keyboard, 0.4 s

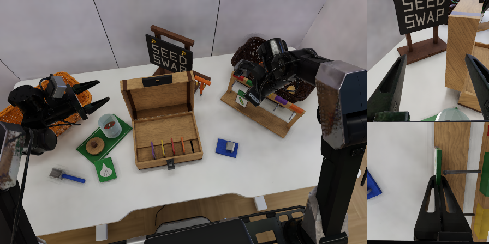R 217 644 432, -25 94 24, 63 -2 78, 4. L -250 567 399, 83 6 55, 55 0 -83, 70. Camera 757, 0 89 46, 100 0 0

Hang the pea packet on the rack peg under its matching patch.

R> d3 w4 x4
